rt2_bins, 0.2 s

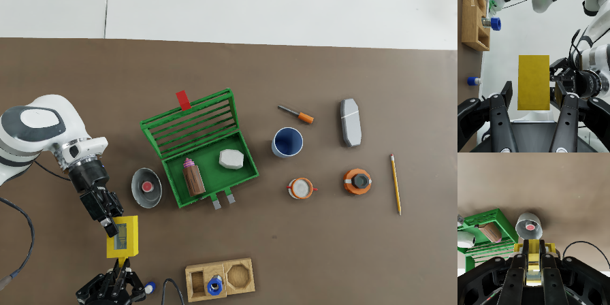R 303 212 201, 53 4 -85, -7 100 0, 15. L 375 228 194, -85 -53 0, 0 0 100, 60. Camera 449 0 875, 16 -2 -99, 2 -100 2

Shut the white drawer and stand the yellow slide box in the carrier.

0 128 128 128 128 128 128 255 128 128 128 128 129 129 79
